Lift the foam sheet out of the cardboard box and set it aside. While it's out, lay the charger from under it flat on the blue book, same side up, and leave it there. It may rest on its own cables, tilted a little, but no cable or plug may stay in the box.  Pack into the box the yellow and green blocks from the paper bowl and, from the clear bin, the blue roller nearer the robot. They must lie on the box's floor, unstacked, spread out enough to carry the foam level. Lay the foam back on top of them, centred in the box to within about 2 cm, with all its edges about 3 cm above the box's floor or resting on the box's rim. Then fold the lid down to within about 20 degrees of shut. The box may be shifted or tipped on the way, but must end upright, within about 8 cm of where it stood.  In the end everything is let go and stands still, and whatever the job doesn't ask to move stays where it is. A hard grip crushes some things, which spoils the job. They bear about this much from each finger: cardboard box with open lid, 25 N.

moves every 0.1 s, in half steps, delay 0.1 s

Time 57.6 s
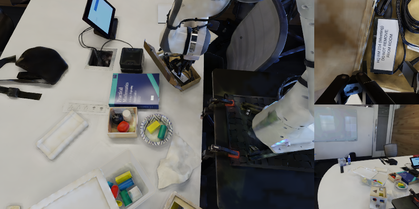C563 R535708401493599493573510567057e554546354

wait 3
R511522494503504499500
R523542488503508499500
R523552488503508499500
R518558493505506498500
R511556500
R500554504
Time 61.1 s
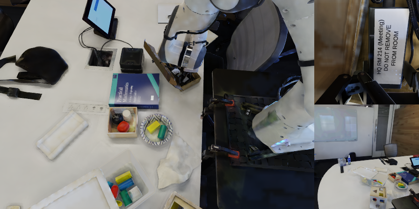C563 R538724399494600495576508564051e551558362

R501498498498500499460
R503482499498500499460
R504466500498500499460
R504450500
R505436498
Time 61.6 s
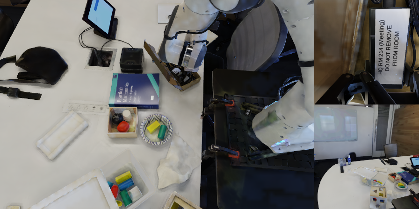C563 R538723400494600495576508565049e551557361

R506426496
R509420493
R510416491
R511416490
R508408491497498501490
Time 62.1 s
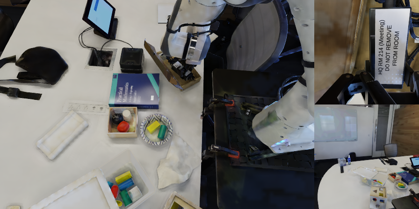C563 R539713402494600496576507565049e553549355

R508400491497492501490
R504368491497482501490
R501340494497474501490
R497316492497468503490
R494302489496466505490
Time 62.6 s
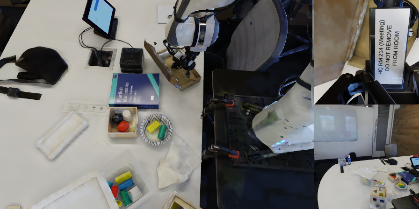C563 R540694405496600495567506574049e561535346

R493298486496464505490
R493300486496464505490
R492302488496464505490
R489304491497464507490
R464314489497464507490
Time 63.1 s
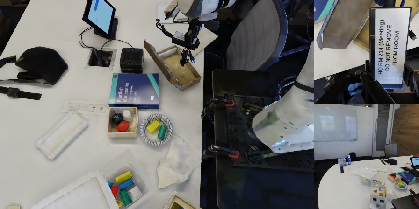C563 R539660406499600493546507588049e584518335

R435322489499464506490
R390362483500468504490
R355402478504474502490
R331446472505478498490
R317476469504482495490
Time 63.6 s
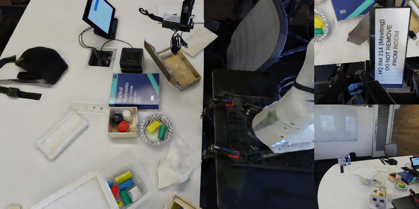C563 R526633401496599490525511596049e602513331

R309494472502486494490
R307502477503486493490
R306506481503486493490
R303506482504484495490
R310530481503484497490
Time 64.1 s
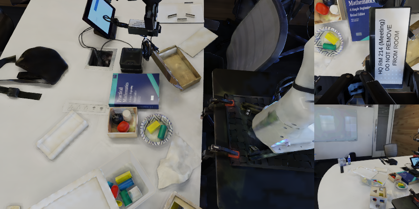C563 R495631392498600491515510598049e582517329

R317556479501484498490
R360606487501488498490
R397646497501490498490
R436666507501494498490
R457670514
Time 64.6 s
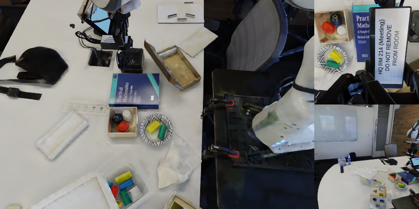C563 R471644385500600491508509599049e560529328

R467640516
R468612512
R466564509499498506490
R465530506499498508490
R465508505499498508490
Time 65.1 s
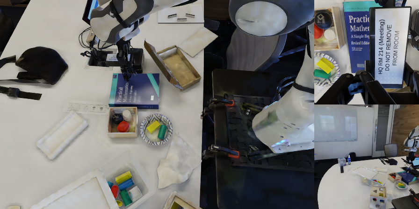C563 R470668387503600492508508599049e549540329

R468500504499498508490
R471500502499498508490
R475504502499498506490
R480504502
R486506503
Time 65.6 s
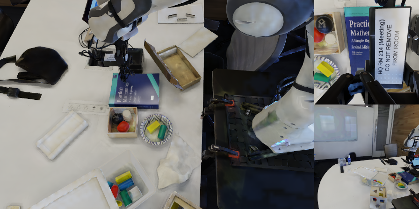C563 R468667387500600492508508599049e548541330

R492506503
R497506503
hold
hold
hold
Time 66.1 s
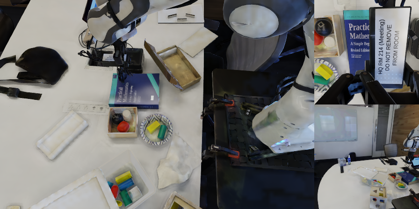C563 R466669387500600492507508599049e547542330

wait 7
R508528491
R516558483
R525592474
R531616468
R539624467
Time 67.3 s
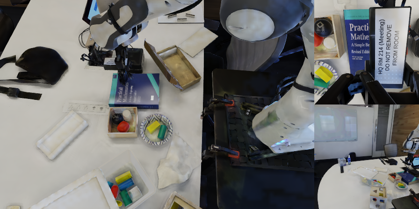C563 R467675385499600492507509599049e546544330

R543620466
R547606468
R548592469
R553578469
R556570466
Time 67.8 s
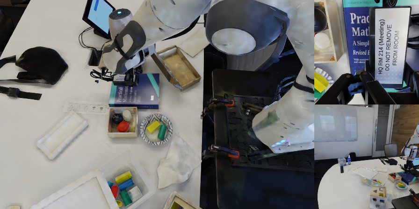C563 R475698379500600492508508599049e540551330

R558566466
R559564465
R547556472
R537550481
R524542489
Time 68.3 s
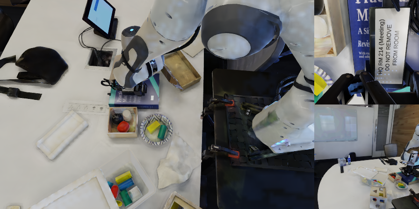C563 R483709373500600492508508599049e539555331

R516540494
R511528496
R506520496
R503512499
R501506498
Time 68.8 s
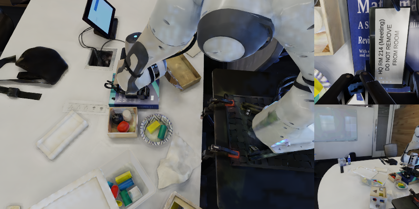C563 R485713373500600492508508599049e538557332

R498506499497498501516
R499506497497498501516
R500506500500498500516
R503506499500500500511
R503506499
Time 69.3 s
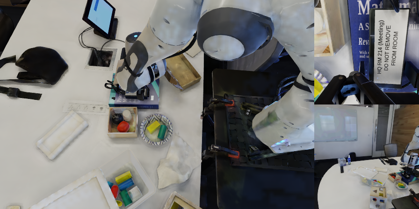C563 R484713373499600491507509599064e538557332

R503506499
R503504499
R502504501
hold
hold
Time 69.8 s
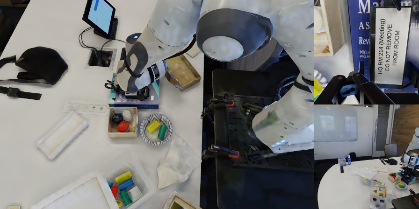C563 R485714373499600491507509599065e537557332

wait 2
R500480500
R500462500
R500438500
R504414500
R512376492499496497500
R526346481498494495500
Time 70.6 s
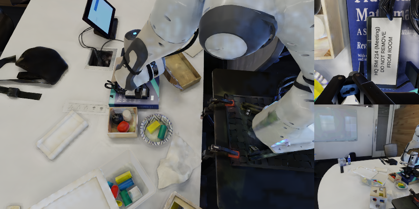C563 R481709374497600493507508599065e539554331

R548368434497470501491
R572400390499446506491
R595456352502426512485
R603496338504414515492
R601516343504414517484
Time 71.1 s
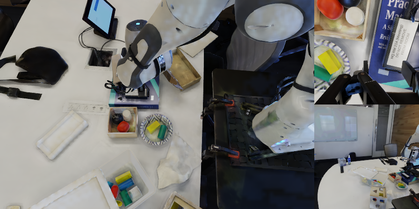C563 R484693362493599492480507598051e548540327

R596520361504418517490
R579512395503432514492
R565504421502444512500
R544494458501464507500
R530490482501480503500
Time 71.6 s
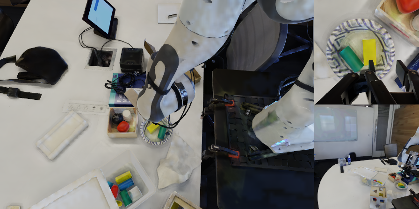C563 R497699337487599489439501579037e551537330

R521490496502490501500
R516488498
R515488496
R517490496
R515490496
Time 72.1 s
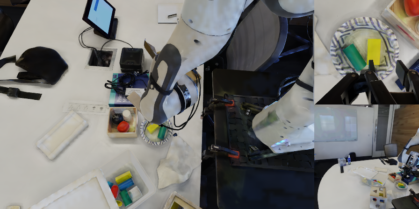C563 R498699336487599489434500575037e552537332

R512490498
R507492499
R502494501
hold
hold
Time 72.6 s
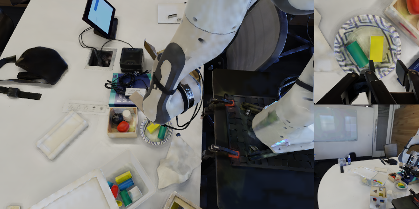C563 R500697336487599489433499574037e553536331

R498504499
R498504499
R498504499
R498504499
R498504499
R498504499
R498504499
R494534493498502499500
R489566486
R486592483498504499500
R480612487
R477606492
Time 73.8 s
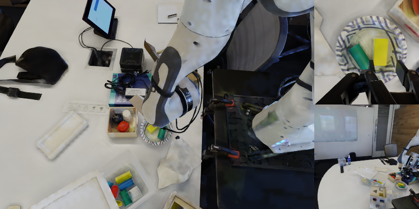C563 R500703334488599488434501575037e550540334

R477592497
R477574499
R476562500
R478554501
R480552500
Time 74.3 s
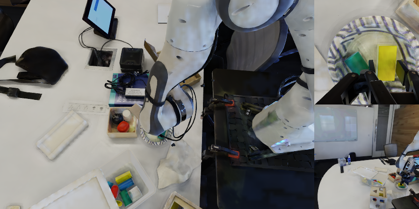C563 R499717332489599487435502576037e542553339

R484540502
R488532502
R490522502
R489514504
R491508505
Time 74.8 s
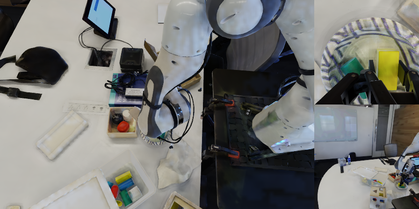C563 R497721332488599487435502576037e540558340

R492508503
R495508502
R497508501
R499506502
hold
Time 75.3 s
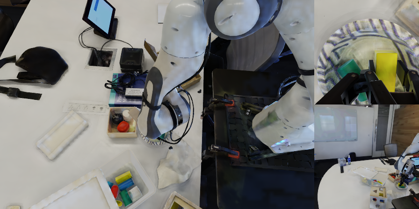C563 R496722332487599489435500576037e539559341

hold
hold
hold
hold
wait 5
R501498498500500500462
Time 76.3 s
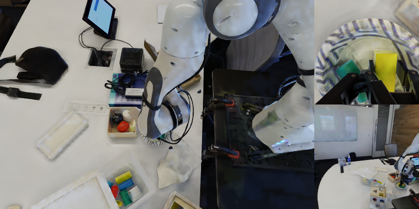C563 R496723332487599489435500576037e539560341

R501496498500500500462
R501498498500500500465
R502498501500502500470
R507462505500502500470
R511428509500502500470
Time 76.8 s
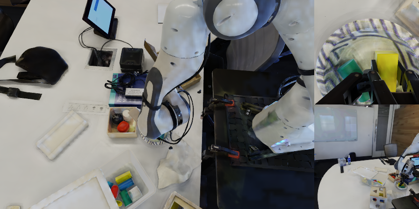C563 R496722332487598489435500576030e540558341

R519380512
R529342515
R555332533
R578334547500508496490
R609374569498512495490
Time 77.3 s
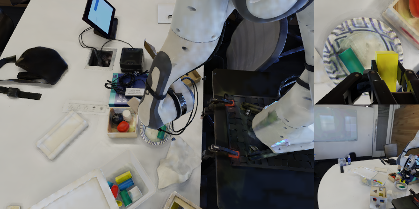C563 R497705337485598490433498575030e548544338

R633416586498516495490
R643450597495518496490
R644470604495516496490
R637476606496514498490
R628476602496514498490
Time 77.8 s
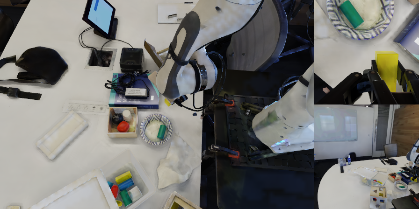C563 R519693356487599492440499580030e565529341

R621474598497512501490
R615474596497512501490
R606478603497512503490
R596482611497512503490
R550500626497508503490
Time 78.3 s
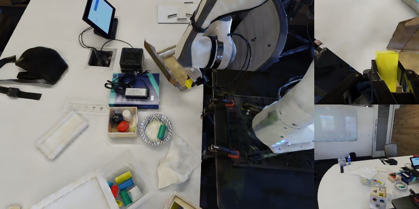C563 R545691380488599494448499586030e577527351

R504516637497506503490
R457532645
R433550650
R426562640
R428568635
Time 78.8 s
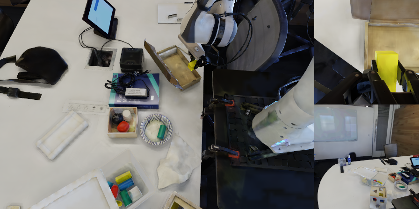C563 R545692402485599494449498586030e578530358

R440564613495504496490
R450554596497504497490
R466538564
R477524538
R486514518
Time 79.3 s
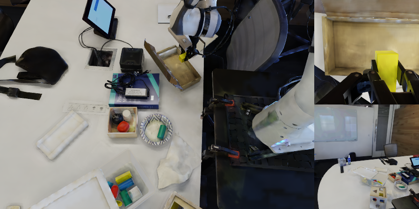C563 R536700420486599494449498586030e571541366

R490506509
R491502505
R492502503
R492502503
R495502502
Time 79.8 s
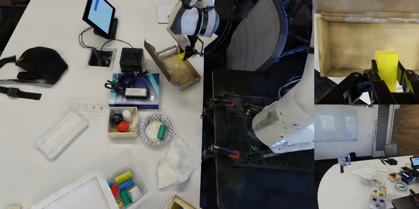C563 R535701421486599493450499587030e570543367

R497504501
hold
hold
hold
hold
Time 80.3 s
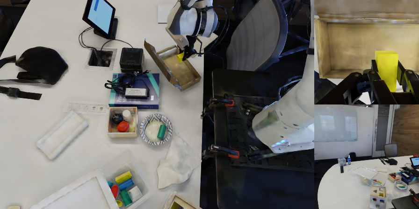C563 R535702421487599493451500587030e569544367

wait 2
R498526499
R497554497
R495572496499502502490
R492584499
R489576504
R487564505
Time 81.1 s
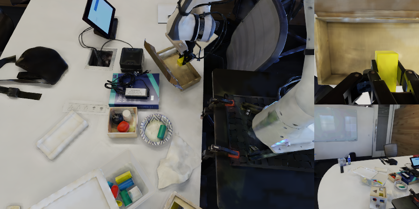C563 R535710420488599491451502587030e567549370

R486552507505502504490
R484544506505500504490
R484542506505500504490
R485542504504500506490
R489532506504500506490
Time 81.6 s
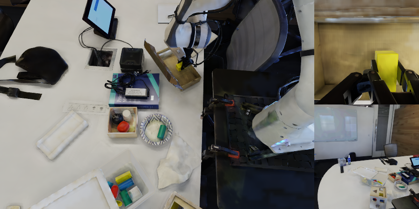C563 R534719419489599491452503588030e565557374

R491522505504500506490
R493510506504500506490
R493504506504500506490
R493500506505498504519
R492500503505498504519
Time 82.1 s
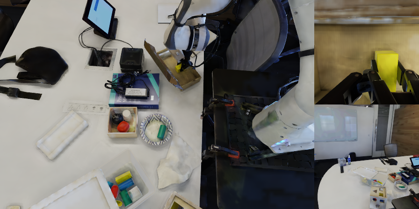C563 R534722420488599491452503588030e564560375

R495502502505498504519
R498502499503498503512
hold
R503502497
R503500499
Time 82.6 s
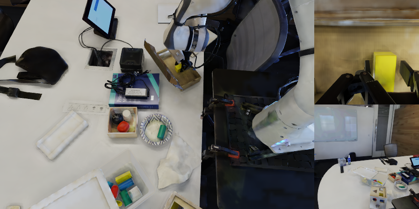C563 R533722420486599493451500587049e565560376

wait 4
R503484497
R506470496
R511456496
R514444493
R518422495
R522404494
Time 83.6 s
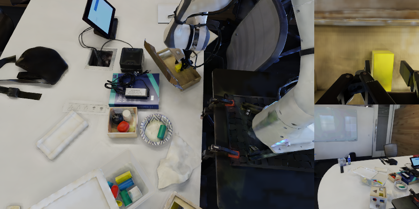C563 R533719421485599494451498587049e566556374

R532370488
R536342478
R549350432494500498500
R559366388494502498500
R570404345493502497500
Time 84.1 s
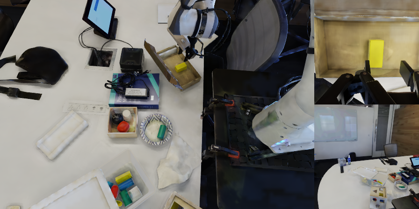C563 R536700421485599495451497587049e570542366

R576434321493502495500
R569452316497500497500
R562462318500494500500
R524474325505480504500
R492484337507468509500
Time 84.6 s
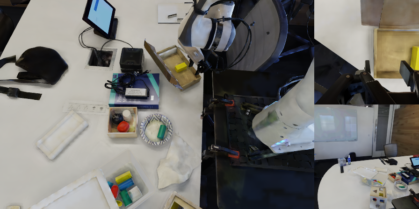C563 R546692390486599492450500587049e577529354

R455496352510454513500
R445504385506454511500
R442512412506460511500
R428524410505458513489e413524454
R432524440506468511489e416520448
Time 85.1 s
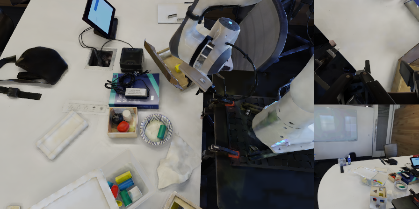C563 R542691364483598493431494572048e577527351

R410528422509460515491e402520418
R394528404510452517500
R386530387511446520500
R392532388512446518500
R399532397510448517500
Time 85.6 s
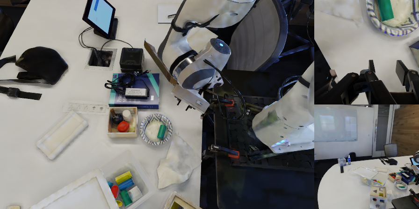C563 R528695344478597491415485550038e562530338

R415530424509458515500
R427526447508466512500e456528435
R448520479506480511500
R462514501505490509500
R473510512501498507500
